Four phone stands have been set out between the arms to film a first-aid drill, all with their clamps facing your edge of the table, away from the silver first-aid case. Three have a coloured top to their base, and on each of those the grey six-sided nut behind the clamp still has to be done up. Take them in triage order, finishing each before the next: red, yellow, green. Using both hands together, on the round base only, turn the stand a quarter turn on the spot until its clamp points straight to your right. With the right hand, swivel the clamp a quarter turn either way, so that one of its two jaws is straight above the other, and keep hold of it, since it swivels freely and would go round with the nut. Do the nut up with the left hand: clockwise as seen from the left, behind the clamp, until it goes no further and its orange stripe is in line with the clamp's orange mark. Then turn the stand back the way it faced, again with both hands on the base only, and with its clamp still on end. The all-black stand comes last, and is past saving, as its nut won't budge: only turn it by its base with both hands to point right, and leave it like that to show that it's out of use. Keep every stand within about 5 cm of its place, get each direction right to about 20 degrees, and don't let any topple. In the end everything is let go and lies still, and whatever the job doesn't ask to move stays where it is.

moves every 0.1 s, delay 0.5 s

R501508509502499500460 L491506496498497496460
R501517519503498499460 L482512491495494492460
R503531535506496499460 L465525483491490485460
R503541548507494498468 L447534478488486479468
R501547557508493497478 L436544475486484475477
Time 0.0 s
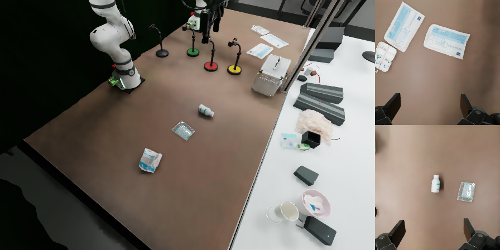C555 R521572399503600500452501412088e418524460 L651571614500600500452500412088e557525683

R499549561508493496488 L430552477486483472486
R496549562509493496500 L435562480488483472495
R495548561509493496500 L442567480488484472500
R495548560508493496500 L452568476489487473500
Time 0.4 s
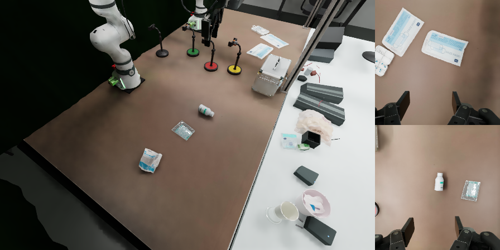C555 R523578404503600504453505412060e418524461 L650575609509599495457499410061e550523686

R496548559508493496500 L461568473490489474500
R496548559508493495500 L469567469491491478500
R496547559508493495500 L475566465492494481500
R497547558508493495500 L479566460493497487500
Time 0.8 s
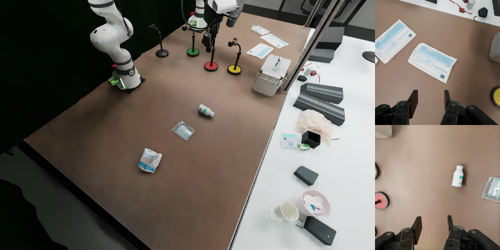C555 R525593421503599514459514410042e415523464 L633589597535592485471496404043e529520694

R497546557509493496500 L481567455493499491500
R498546557509493496500 L479568450493502498500
R500546556509493496500 L478566445493503504500
R502548556508493496500 L474562441492505513500
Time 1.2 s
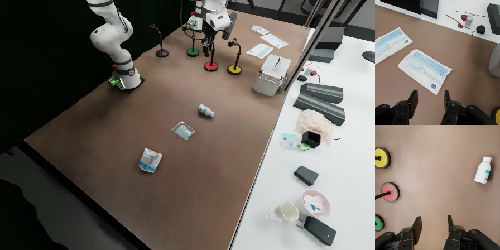C555 R526609438504597524466523409042e413522467 L620610588559579483480495402043e521521691

R504550556509493496500 L470563437491506520500
R505551556509494496500 L459569440491507528500
R505551555509494496500 L450573446492507532500
R506551554509494496500 L441567451491507534500
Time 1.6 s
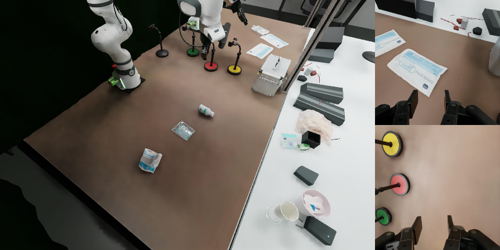C555 R525623456504594533473533410042e414522468 L613631579570569482478497402043e530523681

R506551555509493496500 L434559452489507535500
R507551555509493496500 L428548454485507535500
R508551555509493496500 L426540456484506534500
R508551555509493497500 L423535459482504534500
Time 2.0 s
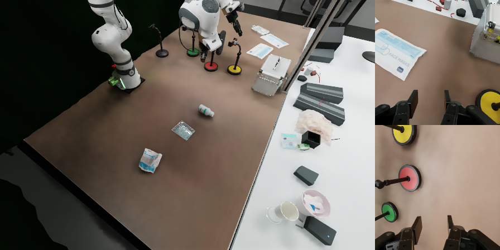C555 R525638473504590542480542412042e419524468 L603646565558576472472486405043e561528679

R509551555509493497500 L421531460482503534500
R510546549508494497500 L427527463483501530500
R512540544508495496500 L433523466484500527500
R513531534506497497500 L447517471487500521500
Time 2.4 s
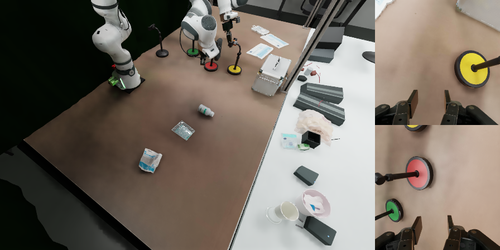C555 R526653490502586551487551415042e428527468 L585663554528587461472468409043e582541675

R513523526505498497500 L458512475489500517500
R513513516503499497500 L475507481493499512500e522547497
R512505509502499497500 L486502485495499508500e516533500
R511500505 L493498488496499505500
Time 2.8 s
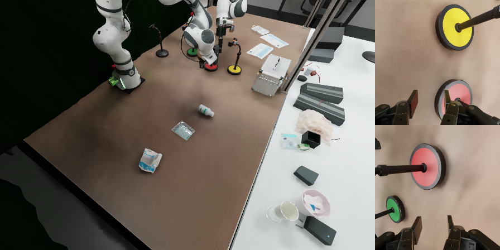C555 R525668506500581558493558419042e439532467 L563671546501584446482447417043e594555671

R509498503 L498496490497499502500
R508498503 L500496492
R506499503 L500496493
R505499502 L500497495
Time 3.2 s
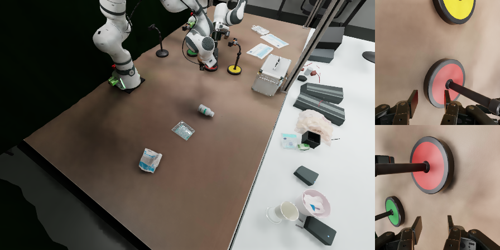C555 R526675513498578562496562422042e446537466 L552676542489579439491438422043e601568668

R504500502 L500499497
R502501501
hold
hold
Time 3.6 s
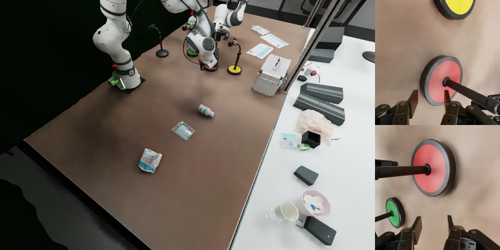C555 R527675513499578563497562422042e447538466 L551675540486577438493436423043e603573668

hold
hold
hold
hold
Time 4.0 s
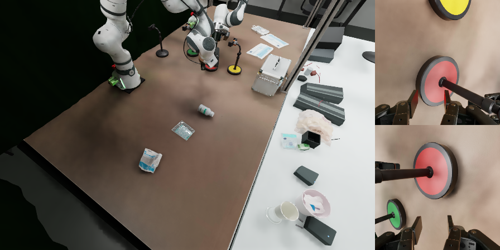C555 R528675514500578563497563422042e447538466 L551675539487576437493435424043e604573668

R505505504 L513504497
R510510508 L525507493500501500500
R514516512 L533510487
R516521514 L535513482
R514522512 L520516481500504502500e503521490
R512521509 L505520481500504502500e502525485
R510517506 L492520484499504502500
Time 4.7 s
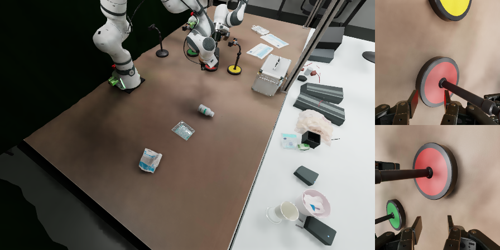C555 R529675514500578563498563422042e448539466 L552675538487576436494435424043e604574668

R508513504 L487519487500504502500
R506507502 L490513491499504501500
R503504501 L495508493499504500500
R502501500 L499504495499503499500
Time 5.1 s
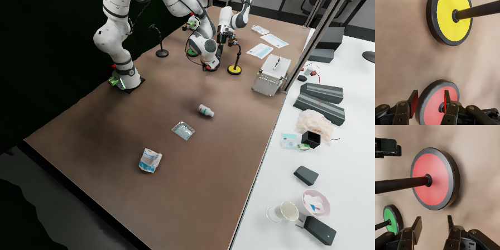C555 R532680518500578563498563422042e452542466 L563678535490577437494436423043e605576668

L500502497499503499500
L500502498499503499500
L499502498499503499500
L499502498500503499500
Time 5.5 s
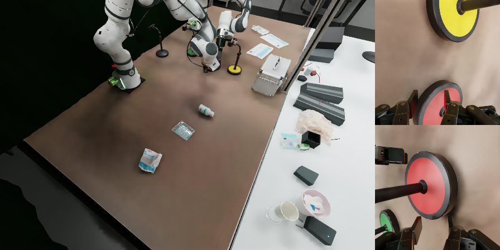C555 R534684519500578563497563422042e456546466 L560683532487577437495436423043e605582665

L498501498
L498499499
L499498500
L500498501
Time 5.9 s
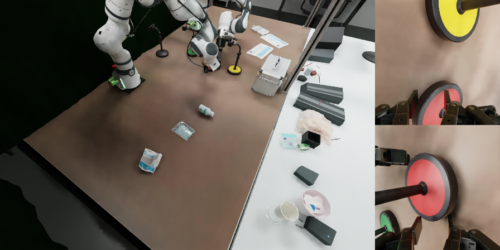C555 R535684519501578563497563422042e456546466 L561683532487576437495436423043e605583665

hold
hold
hold
hold
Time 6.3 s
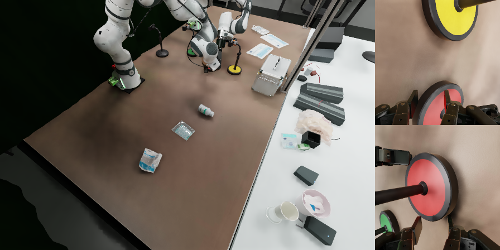C555 R535684519500578563498563422042e456546466 L560684531486576437492435424043e605583664

hold
hold
hold
hold
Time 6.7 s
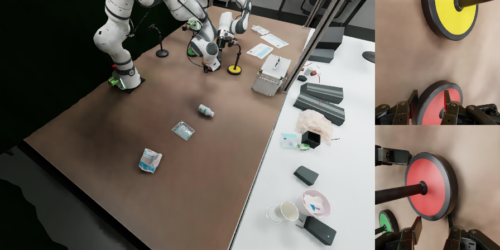C555 R535684519500578563498563422042e456546466 L560684531486576437493436424043e605583663

hold
L499500502
L498501502
L499501501
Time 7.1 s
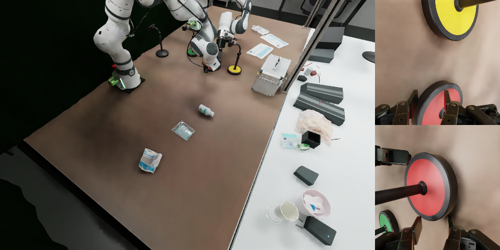C555 R535684519500578563497563422042e456546466 L560683531486576437493436424043e605583663

hold
hold
hold
R500500500500500500490 L500500500500500500490
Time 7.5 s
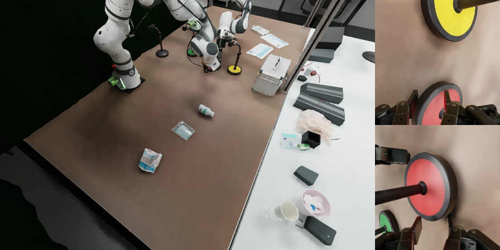C555 R535684519500578563497563422042e456546466 L561683531486576437492436424043e605582664

R500500500500500500490 L500500500500500500490
R500500500500500500492 L500500500500500500493
hold
hold
hold
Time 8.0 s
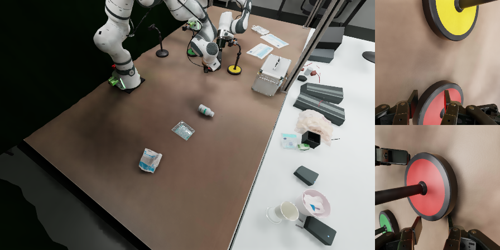C555 R535684519500578563497563422042e456546466 L560683531486577437492436424041e605582664

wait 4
R503499503 L496499496
R507498506 L493498493
R510496509 L490496490
R513493512 L489493487
R515493510 L488493489
R516494508 L487493491
R519494506 L483492494
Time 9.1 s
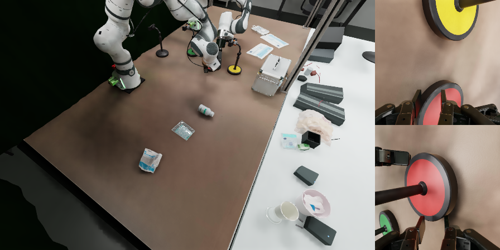C555 R535684519500578563497563422032e456546466 L560683531486577437492436424032e604582663

R522495504 L480491496498501501500
R524496503 L476491498
R526497503 L473491499498502502500
R527498505 L470491498498502502500
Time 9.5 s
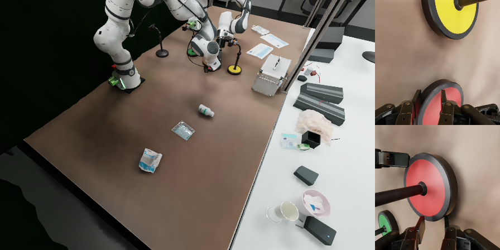C555 R535684519499579561497561421033e456546466 L560683531486577438492437423033e604581663

R527499507502499499500 L469492496498502502500
R526500510503499499500 L468492494497502502500
R525501513503498499500 L468492492497502502500
R524502516503498500500 L468493491497502502500
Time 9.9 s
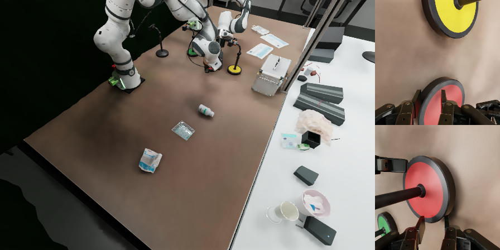C555 R537684518499579561497561421033e457547466 L559683532487578438491437423033e603580663

R522502519503498500500 L469493489497501502500
R521502521504498500500 L472493488497500502500
R518502522504498501500 L475493487497500501500
R500500500500500500500 L500500500500500500500
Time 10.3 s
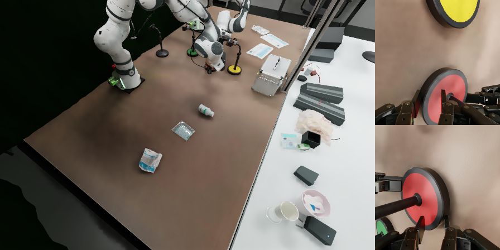C555 R542684515500580560497560420033e458549465 L555683534485578439489438423033e603579662

R500500500 L500500500
R495500500 L509500499
R495499500 L509500499
R495499500 L508499498
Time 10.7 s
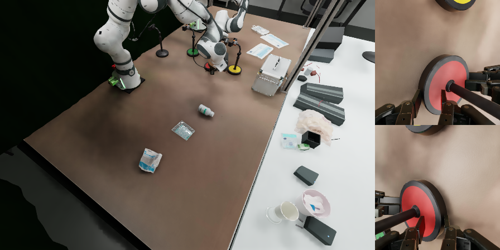C555 R546685513501580560498560420033e460551465 L548683535483578440488438423033e602578661

R495499500 L505498497
R495499500 L504498497
R495499500 L503498497
R495499500 L503498497
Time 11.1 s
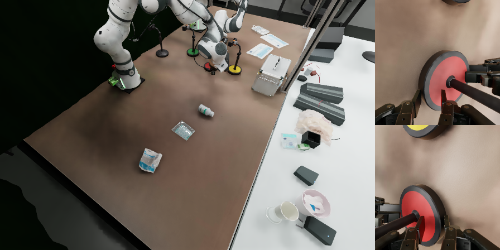C555 R547685513501580559498559420033e461552465 L547683535483578440488438422033e602578661

R496499500 L502498498
R497498500 L502499498
R498498500
R499497500
R499497500
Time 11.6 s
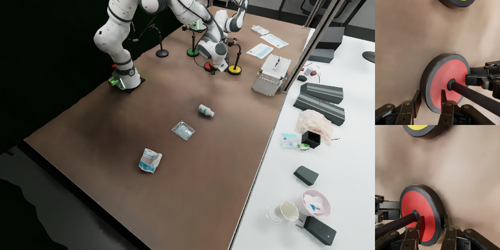C555 R547685513501580559498559420033e461552465 L548683535483579440488438422033e602578661

R499497500
R499497500
R499497500
R500497500
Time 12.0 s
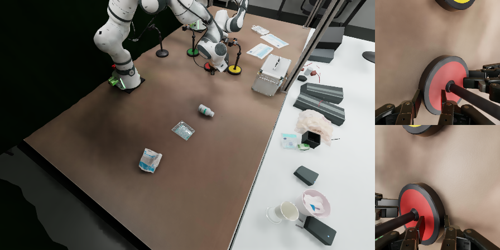C555 R547686513500580559498559420033e460552465 L549683535484578440488438422033e602578661

R500498501
hold
hold
hold
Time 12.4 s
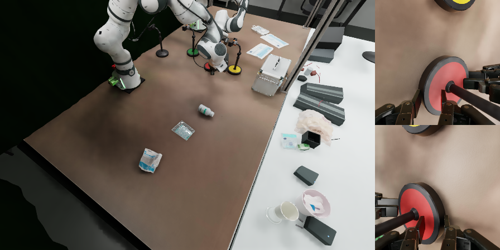C555 R546686513500580560497560420033e460551465 L549683535484578440488438423033e602578661

hold
hold
hold
hold
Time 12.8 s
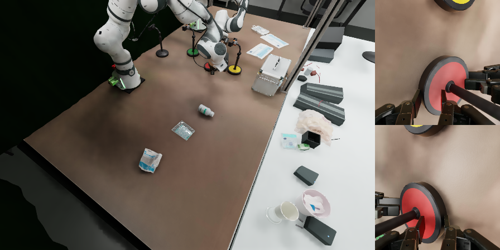C555 R546685513501580560498560420033e460551465 L549683535484578440488438423033e602578661

hold
hold
hold
hold
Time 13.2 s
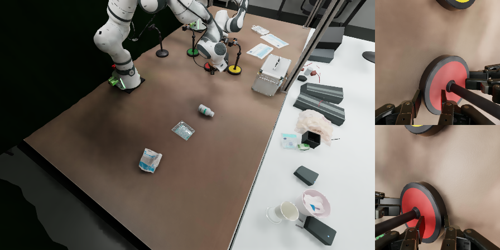C555 R546685513501580560498560420033e460551465 L549683535483578440488438423033e602578661

hold
R498498507502499501500 L495502497498500500500
R495496513504498501500 L491503494497500501500
R496495518504498501500 L491500490497500501500
R496493522504498501500 L492498485
R499494523504498502500 L491498485e500512493
R501495523504498502500 L490498485e499512493
R505496523504498502500 L487498485
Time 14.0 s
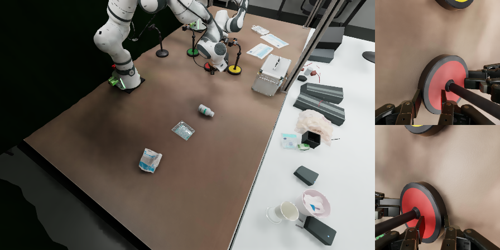C555 R546685513501580560498560420033e460551464 L549683535483578439487437423033e602579661

R509497524503498502500 L484498485
R513498525503498502500 L482498484499500500500
R517499526503498502500 L481499483
R520500527504498502500 L480499482
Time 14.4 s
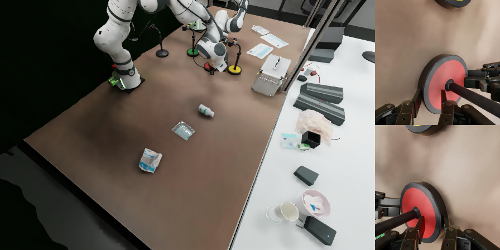C555 R546685513501580560498560420033e460551464 L548683535482577439487436424033e603580662

R521502529504498502500 L480500481498501500500
R521503531504498503500 L481500479498502500500
R500500500500500500500 L500500500500500500500
R500500500 L500500500
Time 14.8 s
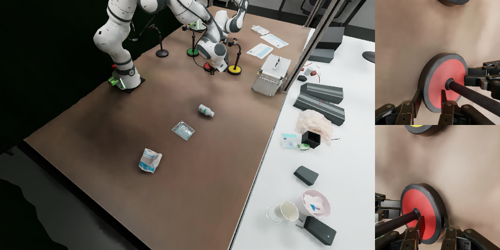C555 R546685513501580560498560420033e460551464 L547683534482577439488436424033e603580662

R493499499 L505499504
R494499499 L505499504
R494499499 L505499503
R495499499 L503499503
